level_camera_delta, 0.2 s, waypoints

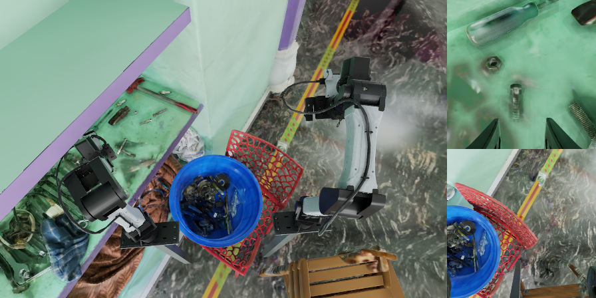R 302 641 490, -4 88 48, 100 2 6, 98. L -510 892 486, -41 66 63, 84 0 54, 34. Camera 946, -1 87 49, 100 1 0

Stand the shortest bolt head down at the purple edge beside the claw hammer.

L495508502501501501499
